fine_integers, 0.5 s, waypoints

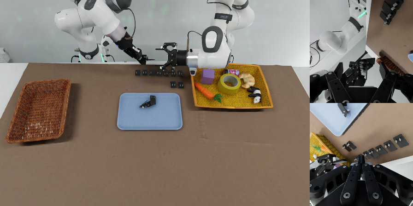R 266 -84 163, 5 55 -83, -67 -60 -43, 2. L 255 -7 176, -34 -90 -28, 70 -4 -72, 76. Camera 1033 -45 868, -58 3 -81, 2 100 2
26567,-8432,16337,-23941,9441,2180,201,25491,-723,17565,12121,20143,-17329,7582

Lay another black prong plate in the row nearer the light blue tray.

25002,-8307,17164,-23835,8839,1682,0,25122,-1543,17397,11202,19943,-18388,7505
